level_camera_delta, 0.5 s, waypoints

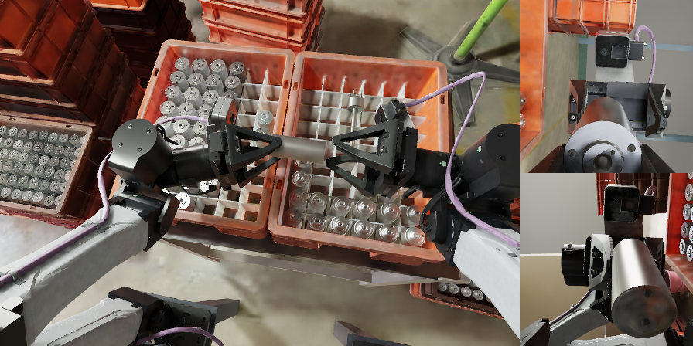R 72 418 183, -97 0 25, -1 100 -2, 67. L -22 434 200, 99 2 16, 1 -100 8, 33. Camera 666, -9 93 35, 100 10 0

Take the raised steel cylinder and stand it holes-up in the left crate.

R522514494486517500499 L474484515520490509484
